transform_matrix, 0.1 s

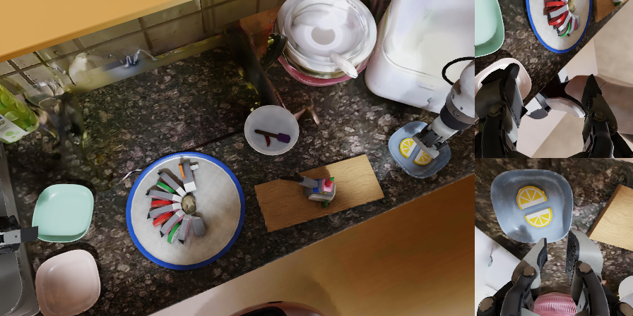R 351 -474 117, -10 -1 -99, -25 97 2, 20. L 435 301 207, 1 -72 -69, -31 -66 68, 62. Camera 238 -5 812, 31 -12 -94, -35 -94 0
right matrix: -0.962 -0.252 -0.102 0.351 -0.253 0.968 -0.007 -0.474 0.101 0.019 -0.995 0.117; gripper: 0.020
left matrix: 0.949 -0.314 0.009 0.435 -0.211 -0.659 -0.722 0.301 0.233 0.684 -0.692 0.207; gripper: 0.062

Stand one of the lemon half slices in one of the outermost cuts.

right matrix: -0.941 -0.320 -0.111 0.348 -0.320 0.947 -0.019 -0.490 0.111 0.018 -0.994 0.089; gripper: 0.021
left matrix: 0.950 -0.314 0.009 0.435 -0.210 -0.659 -0.722 0.300 0.233 0.684 -0.692 0.207
